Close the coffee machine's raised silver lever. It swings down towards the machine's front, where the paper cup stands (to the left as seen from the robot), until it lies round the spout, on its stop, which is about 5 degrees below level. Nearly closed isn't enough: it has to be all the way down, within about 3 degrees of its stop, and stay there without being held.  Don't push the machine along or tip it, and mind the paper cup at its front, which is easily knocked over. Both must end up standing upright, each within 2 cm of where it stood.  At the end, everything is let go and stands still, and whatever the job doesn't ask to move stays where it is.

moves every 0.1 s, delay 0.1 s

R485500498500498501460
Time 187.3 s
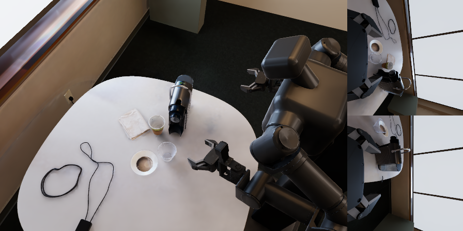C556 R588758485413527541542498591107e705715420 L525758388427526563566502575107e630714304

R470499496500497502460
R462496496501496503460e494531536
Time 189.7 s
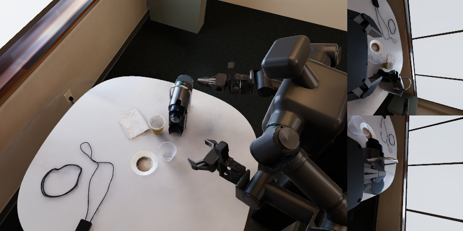C556 R536756479404516523523500597000e675750456 L525758388427526563566502575107e630714304

R496500499e497500509
R498499499
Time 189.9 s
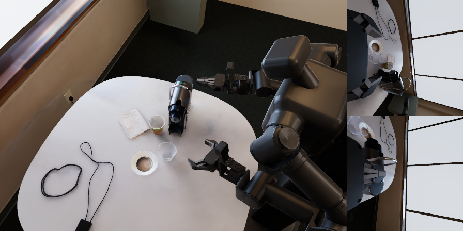C556 R535756479404516523523500597000e674750457 L525758388427526563566502575107e630714304

hold
hold
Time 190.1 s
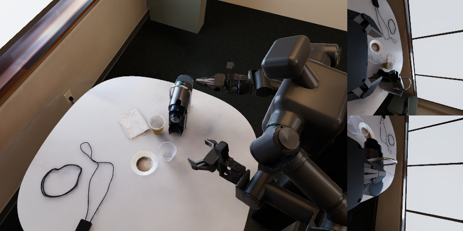C556 R535756478404515523523500597000e673751457 L525758388427526563566502575107e630714304

hold
R485500498
R470499495500499501500
R474496495
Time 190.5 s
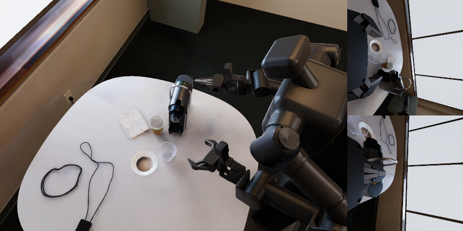C556 R529757477404516522522500597000e669752458 L525758388427526563566502575107e630714304

R476496490501500502500
R472498484501500502500e473507505
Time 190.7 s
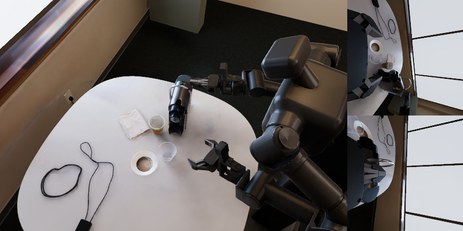C556 R525756476404514523523499597000e664754458 L525758388427526563566502575107e630714304

R468497480500499503500e470506507
R477498474
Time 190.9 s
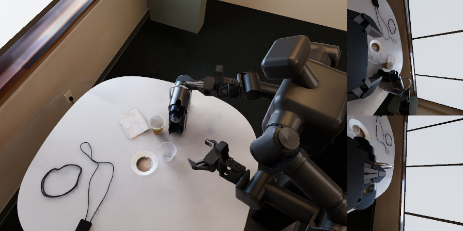C556 R519756472403513522522500597000e659755458 L525758388427526563566502575107e630714304

R487501467500500502500
R491504462500499502500
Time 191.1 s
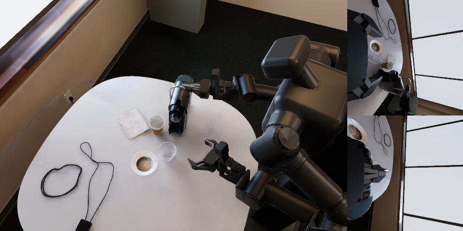C556 R516756466403511523523499597000e656756457 L525758388427526563566502575107e630714304

R494504475e494500505
R495509478499499501500e493500509
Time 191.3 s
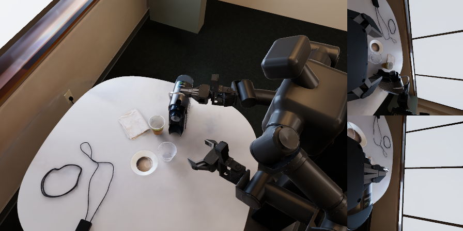C556 R515757460403511522522500597000e654756456 L525758388427526563566502575107e630714304

R494513474501500502500
R493519465500499502500
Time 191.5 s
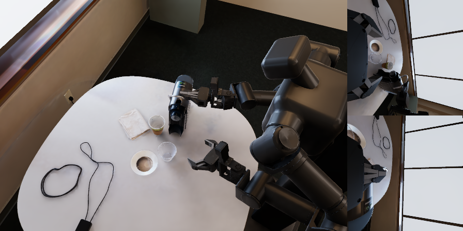C556 R514759456403508523523500597000e653756456 L525758388427526563566502575107e630714304

R495513477
R497517484e492500507
